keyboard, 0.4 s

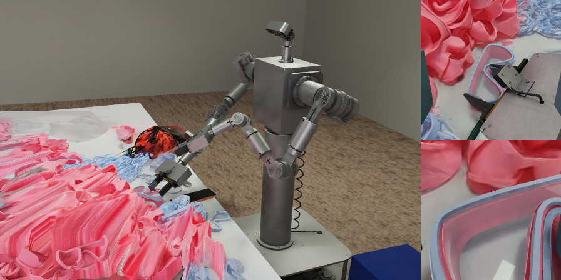R -232 816 1606, -63 49 -60, -69 1 72, 66. L -124 625 1597, -84 53 16, 19 1 98, 59. Camera 883, 0 34 94, 100 0 0

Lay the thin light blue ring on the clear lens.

R> d1 r8 w1 j1 x2
